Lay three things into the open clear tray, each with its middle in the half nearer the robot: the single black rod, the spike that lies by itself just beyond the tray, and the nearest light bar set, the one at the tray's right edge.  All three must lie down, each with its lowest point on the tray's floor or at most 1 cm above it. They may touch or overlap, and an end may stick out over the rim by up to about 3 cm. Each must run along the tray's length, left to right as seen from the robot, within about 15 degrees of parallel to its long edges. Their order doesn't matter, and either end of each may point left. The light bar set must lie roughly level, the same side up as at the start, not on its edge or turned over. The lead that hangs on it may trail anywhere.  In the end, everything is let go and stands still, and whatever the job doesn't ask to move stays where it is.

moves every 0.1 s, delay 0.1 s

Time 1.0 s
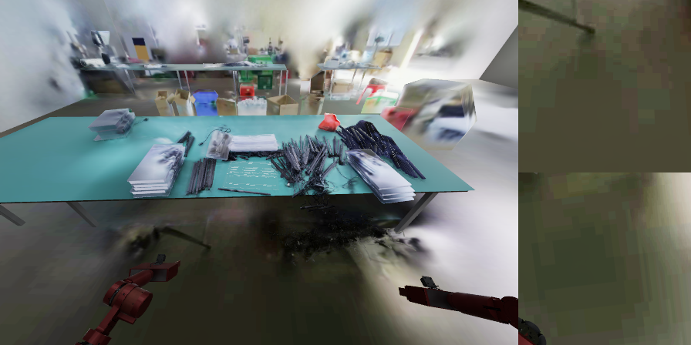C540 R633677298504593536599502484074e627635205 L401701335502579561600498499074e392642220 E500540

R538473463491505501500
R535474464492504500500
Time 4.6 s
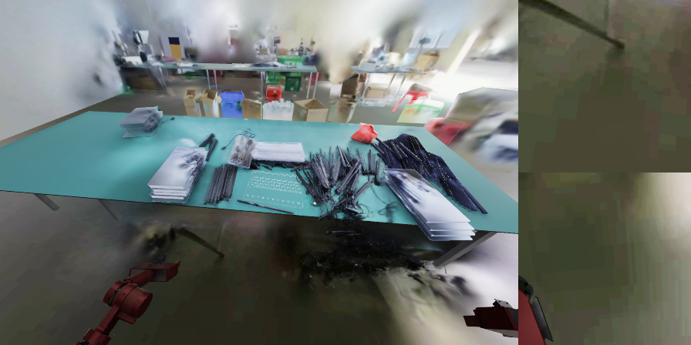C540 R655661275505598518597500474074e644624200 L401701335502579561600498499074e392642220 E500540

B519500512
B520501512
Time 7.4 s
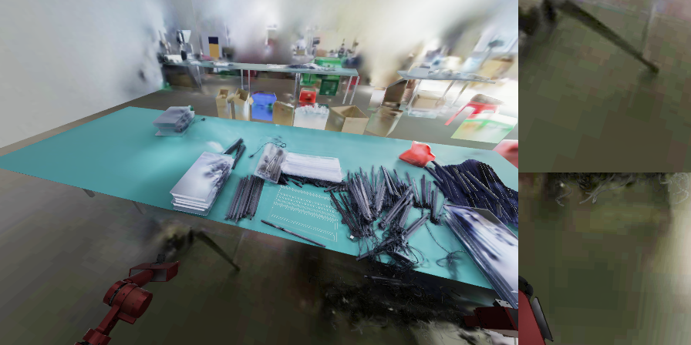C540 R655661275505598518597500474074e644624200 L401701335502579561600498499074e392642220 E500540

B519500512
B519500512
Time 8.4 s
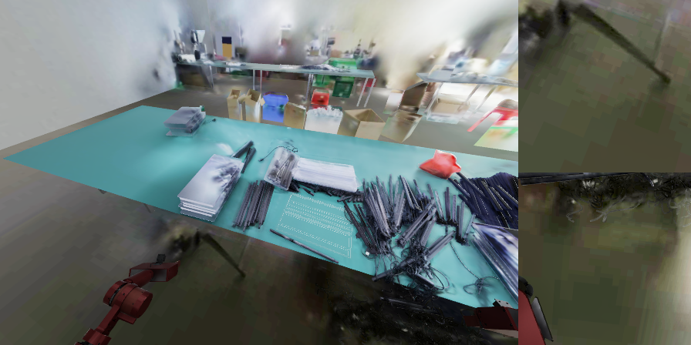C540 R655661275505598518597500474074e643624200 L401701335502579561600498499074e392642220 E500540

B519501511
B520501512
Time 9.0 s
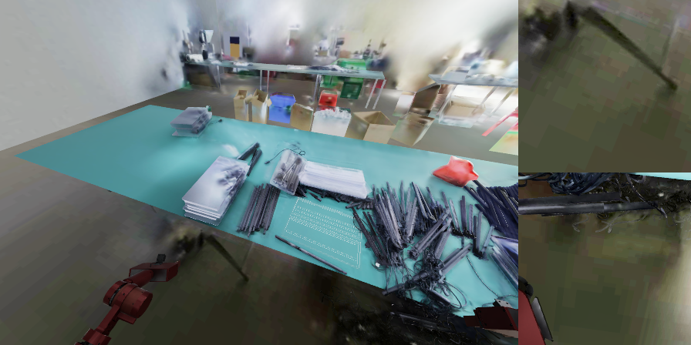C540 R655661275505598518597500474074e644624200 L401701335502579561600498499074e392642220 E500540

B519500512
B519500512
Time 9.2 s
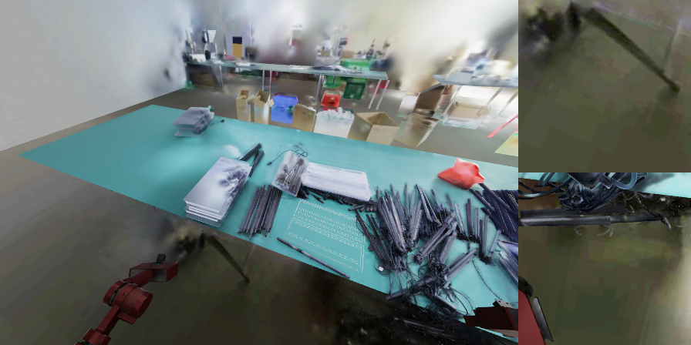C540 R655661275505598518597500474074e644624200 L401701335502579561600498499074e392642220 E500540

B519501512
B520501512
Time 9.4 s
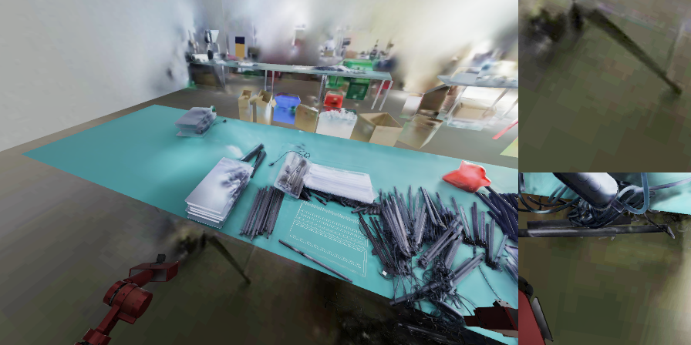C540 R655661275505598518597500474074e643624200 L401701335502579561600498499074e392642220 E500540

B520501512
B520500512
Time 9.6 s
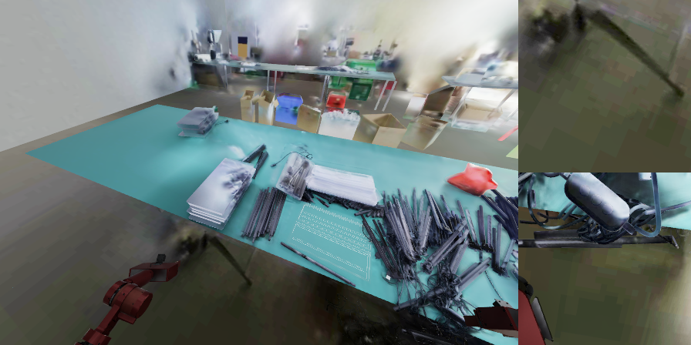C540 R655661275505598518597500474074e644624200 L401701335502579561600498499074e392642220 E500540

B520500512
B520500512
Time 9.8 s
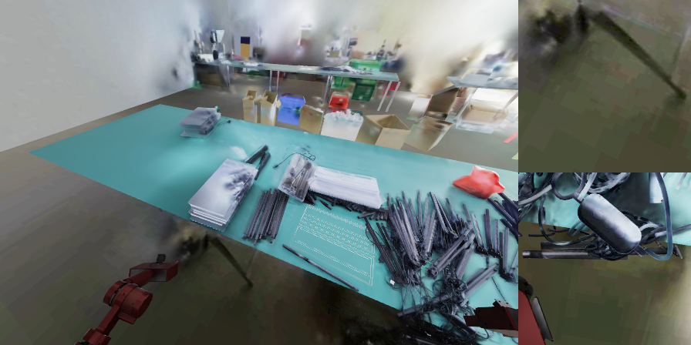C540 R655661275505598518597500474074e643624200 L401701335502579561600498499074e392642220 E500540

B520500512
B519500512
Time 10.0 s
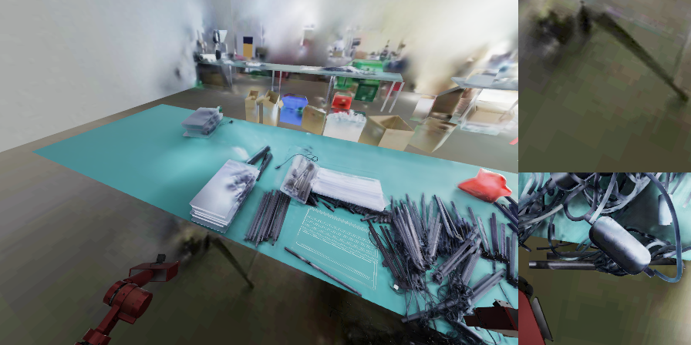C540 R655661275505598518597500474074e644624200 L401701335502579561600498499074e392642220 E500540

B519500512
B519500512
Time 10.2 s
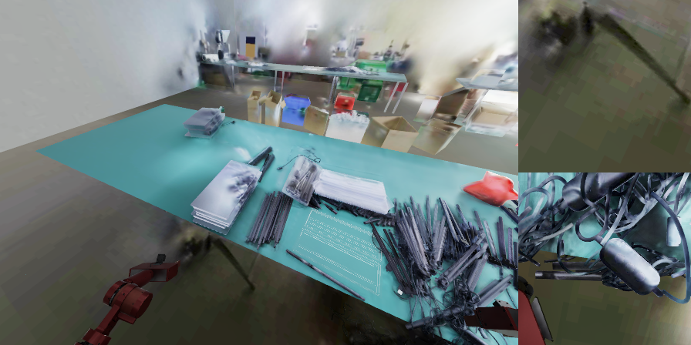C540 R655661275505598518597500474074e644624200 L401701335502579561600498499074e392642220 E500540

B519501512
B520501511
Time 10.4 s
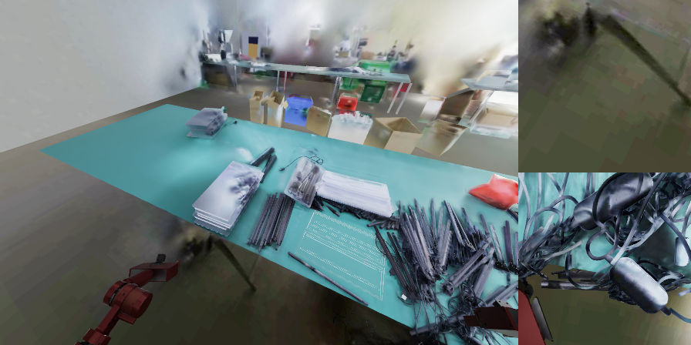C540 R655661275505598518597500474074e643624200 L401701335502579561600498499074e392642220 E500540

B520501511
B520500512
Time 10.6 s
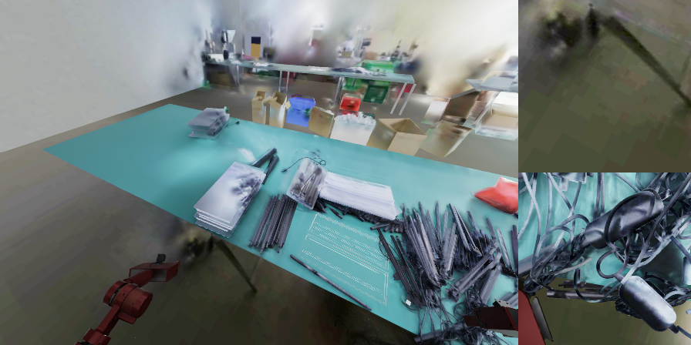C540 R655661275505598518597500474074e644624200 L401701335502579561600498499074e392642220 E500540

B520500512
B520500512
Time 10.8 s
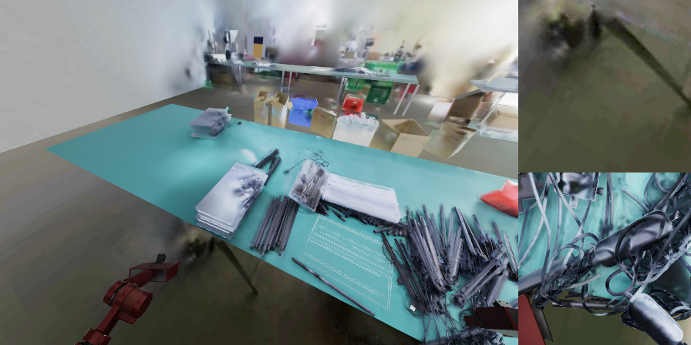C540 R655661275505598518597500474074e643624200 L401701335502579561600498499074e392642220 E500540

B519500512
B519500512
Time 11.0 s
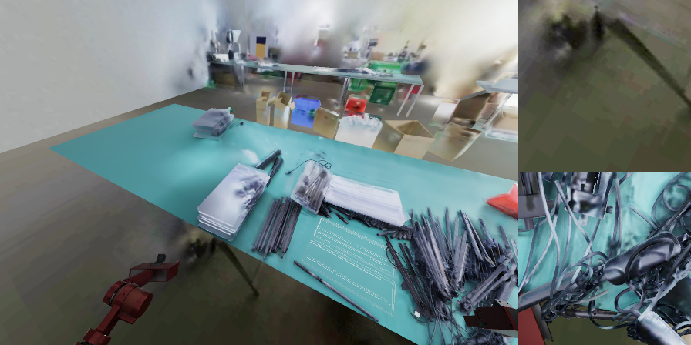C540 R655661275505598518597500474074e644624200 L401701335502579561600498499074e392642220 E500540

B519500512
B520500512
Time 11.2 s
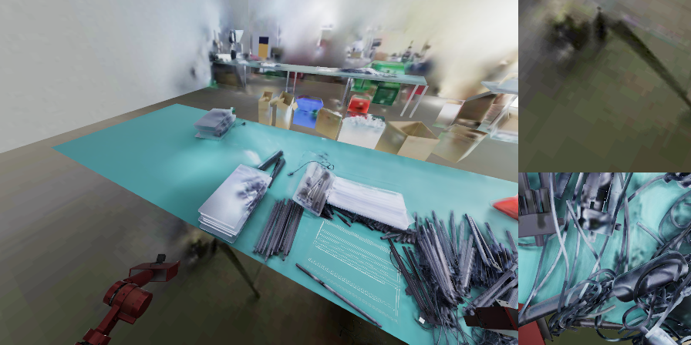C540 R655661275505598518597500474074e644624200 L401701335502579561600498499074e392642220 E500540

B520500512
B520500512
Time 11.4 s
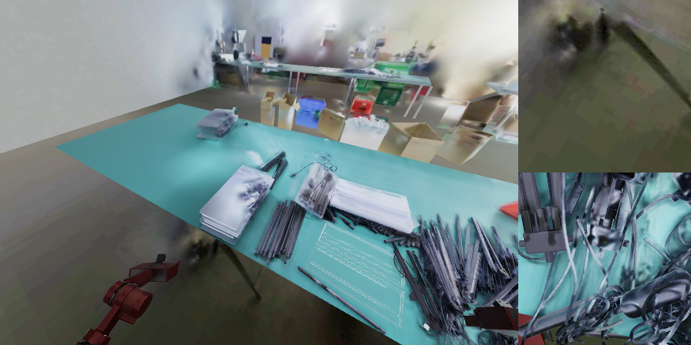C540 R655661275505598518597500474074e644624200 L401701335502579561600498499074e392642220 E500540

B520500512
B520500511
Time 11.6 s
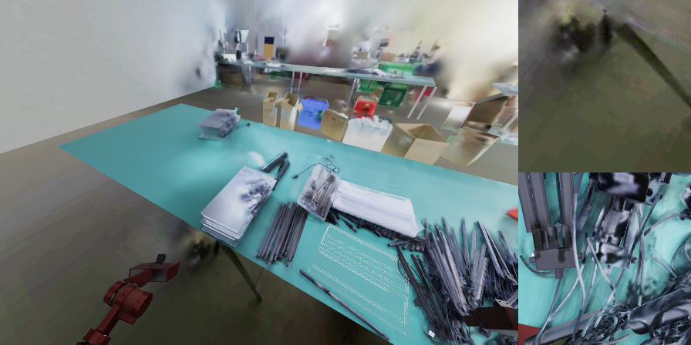C540 R655661275505598518597500474074e644624200 L401701335502579561600498499074e392642220 E500540

B519500512
B519500512
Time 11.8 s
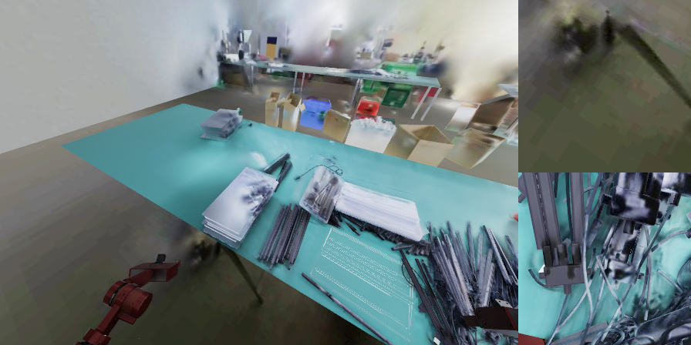C540 R655661275505598518597500474074e644624200 L401701335502579561600498499074e392642220 E500540

B519500512
B520501512
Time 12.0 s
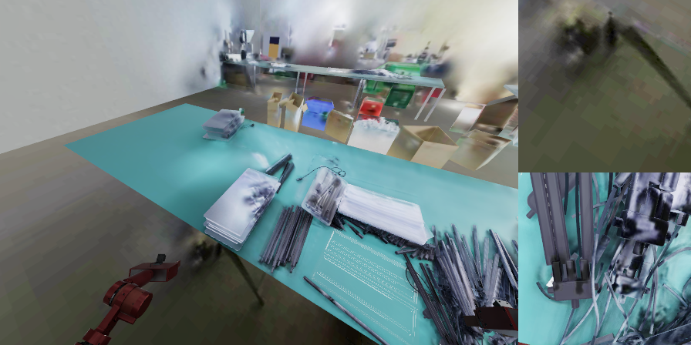C540 R655661275505598518597500474074e644624200 L401701335502579561600498499074e392642220 E500540

B520501512
B520500512
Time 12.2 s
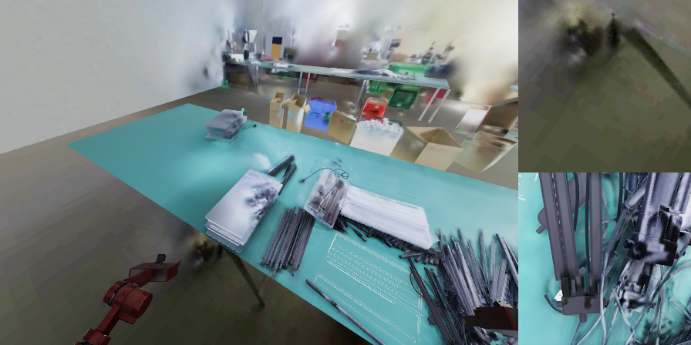C540 R655661275505598518597500474074e644624200 L401701335502579561600498499074e392642220 E500540

B520500512
B520500512
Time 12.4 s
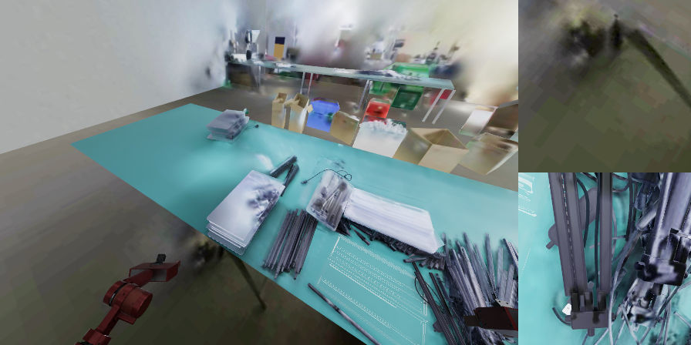C540 R655661275505598518597500474074e644624200 L401701335502579561600498499074e392642220 E500540

B515500508
B509500505
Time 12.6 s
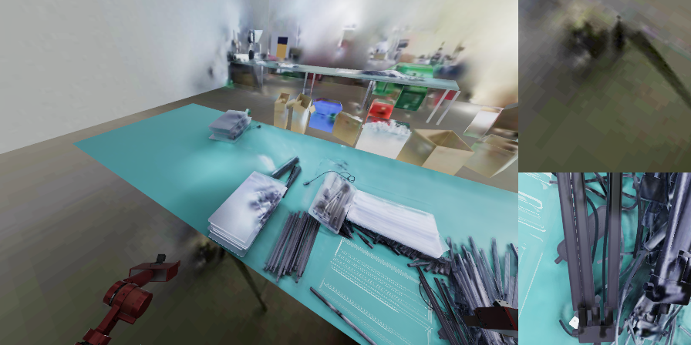C540 R655661275505598518597500474074e644624200 L401701335502579561600498499074e392642220 E500540

hold
hold
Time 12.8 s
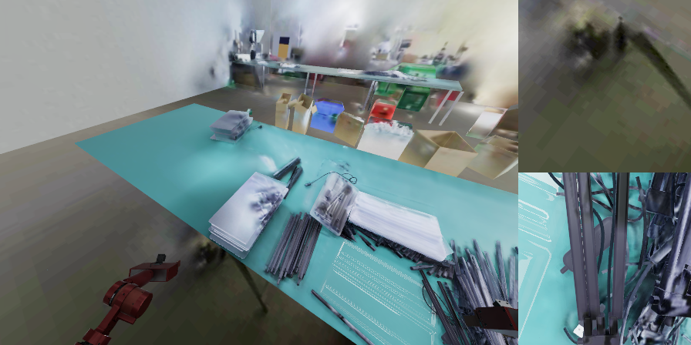C540 R655661275505598518597500474074e644624200 L401701335502579561600498499074e392642220 E500540

hold
hold
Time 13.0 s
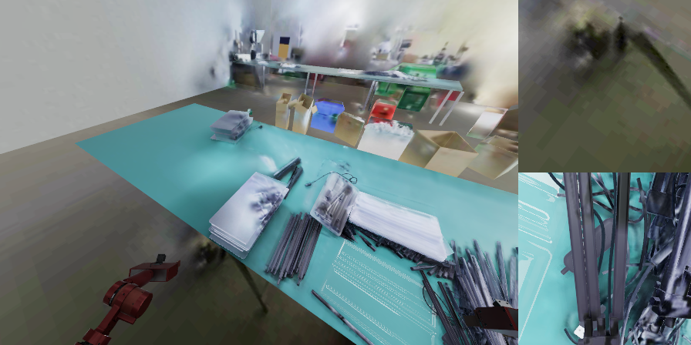C540 R655661275505598518597500474074e644624200 L401701335502579561600498499074e392642220 E500540

E360601
E360601
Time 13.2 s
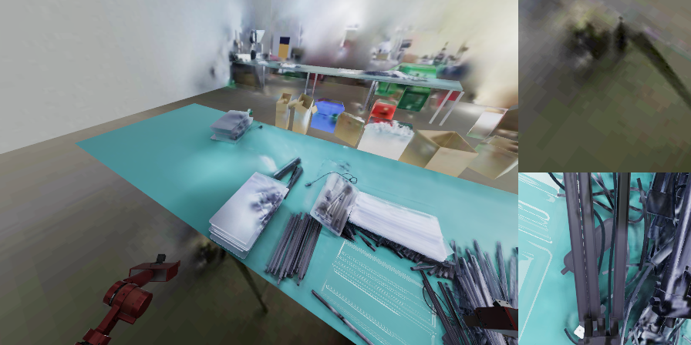C544 R651659287504598519598500482074e646622211 L393699327497579561600498507074e394640211 E494544

E407554
E474512
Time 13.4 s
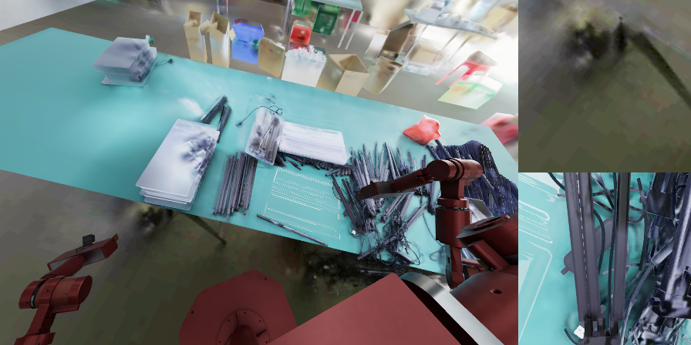C557 R623655335497598519599500516074e644618261 L367695285477579556592498540074e407636176 E476558

hold
hold
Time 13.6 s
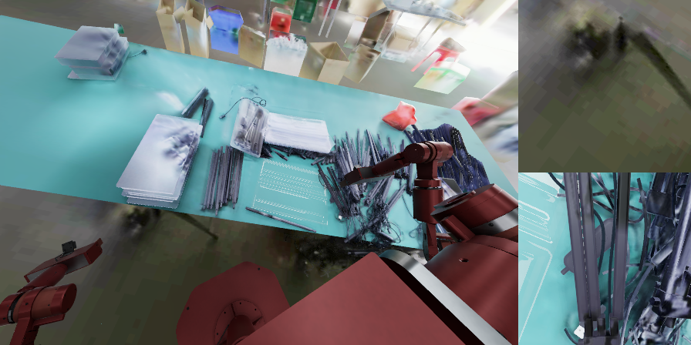C557 R618655340496598519598500521074e642618268 L365695279474579555590498544074e409636172 E472560

R500506501498500500500
R499512501496500500500
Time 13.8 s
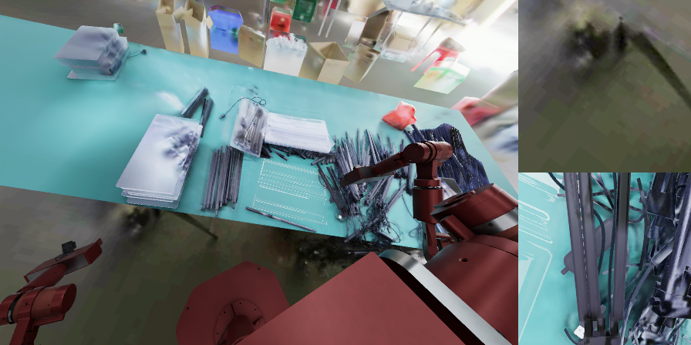C557 R618656340496598518598500521074e642618268 L365695279474579555590498544074e409636171 E472560

R498513502496500499500
R498513502496499499500
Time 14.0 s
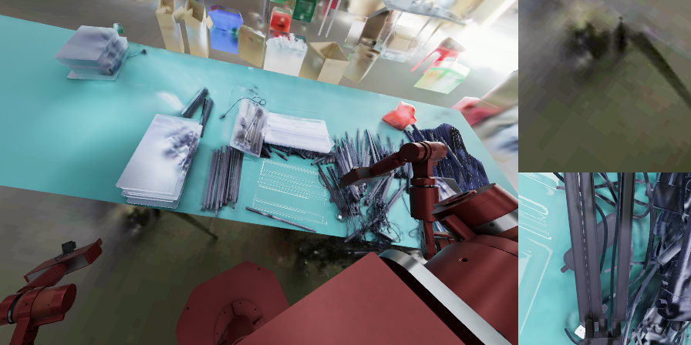C557 R618659340496599514598501521074e641618269 L365695279474579555590498544074e409636171 E472560

R498511502497499499500
R499511502497500499491
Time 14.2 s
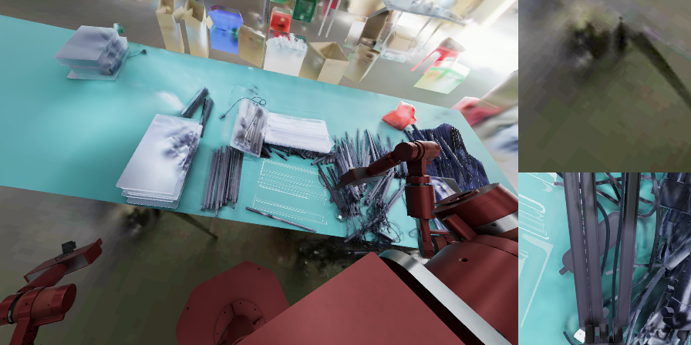C557 R617661340497599511598500522074e641619271 L365695279474579555590498544074e409636171 E472560

R499512502496499499491
R498513502496499499500
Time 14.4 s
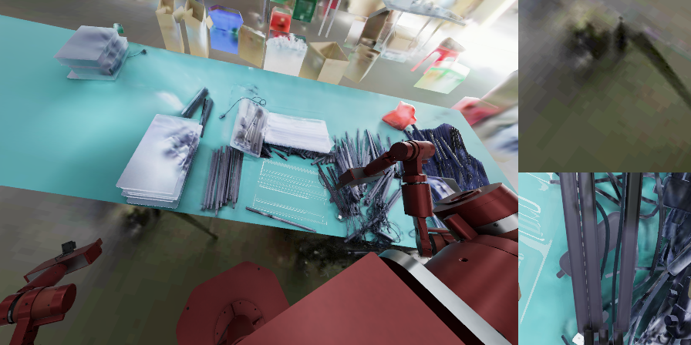C557 R617664341498600509597500522067e640619272 L365695279474579555590498544074e409636171 E472560

R498513502496500499500
R498513502496499499500
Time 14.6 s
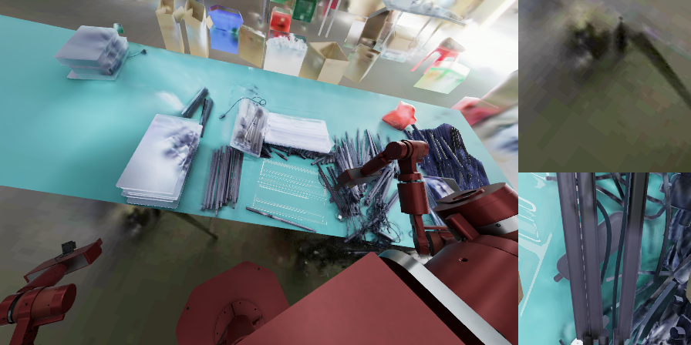C557 R617667341499600506597500523066e639620274 L365695279474579555590498544074e409636171 E472560

R498513501496499499500
R498511501496500500500
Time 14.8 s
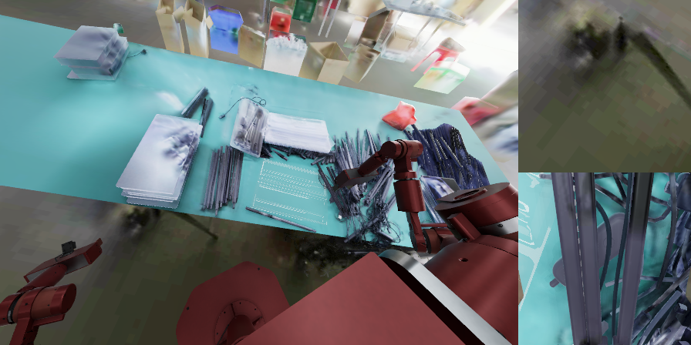C557 R617670341500600502597500523066e638620276 L365695279474579555590498544074e409636171 E472560

R498512501
R499513501
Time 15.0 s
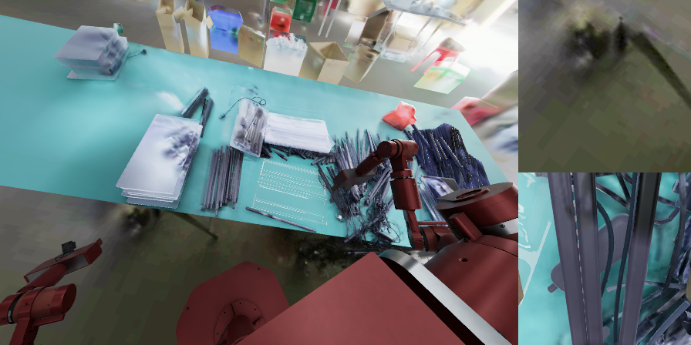C557 R616672342499600500597501523066e637621277 L365695279474579555590498544074e409636171 E472560

R500513501
R500514500
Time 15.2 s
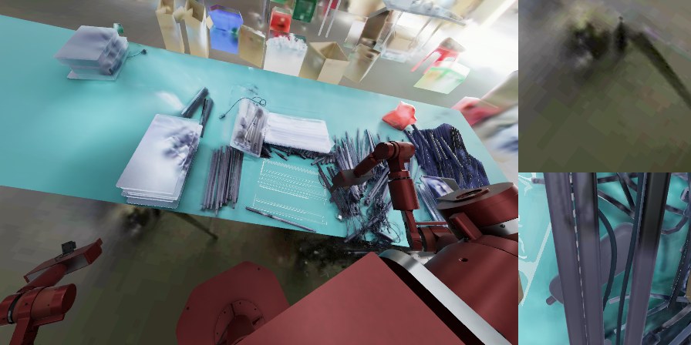C557 R616675342499600500597501523066e636621276 L365695279474579555590498544074e409636171 E472560

R499510500
R499510500
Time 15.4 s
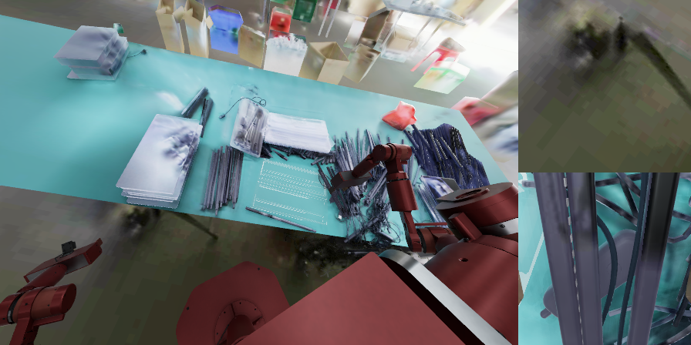C557 R616677342499600500597501523066e635622276 L365695279474579555590498544074e409636171 E472560

R500513500
R500508500
